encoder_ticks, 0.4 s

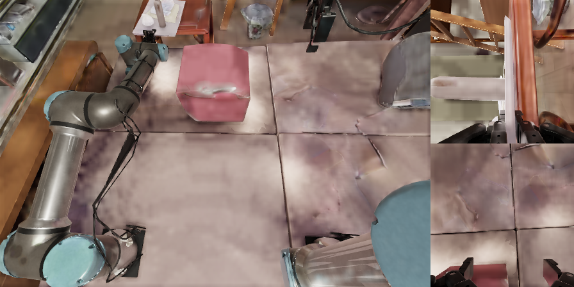R joints 94 -79 66 -76 -96 -82, 549 -223 412, 0 -10 -100, -100 7 -1, 88. L joints 85 -13 25 -14 95 91, 1071 393 79, 99 -17 2, 2 1 -100, 13. Camera 74 2 754, 43 4 -90, 3 -100 -2
3114,1145,2800,1179,959,1112,88,3019,1903,2334,1893,3132,3083,13

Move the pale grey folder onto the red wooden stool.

3114,1145,2800,1179,959,1112,88,3020,1907,2334,1890,3132,3083,0
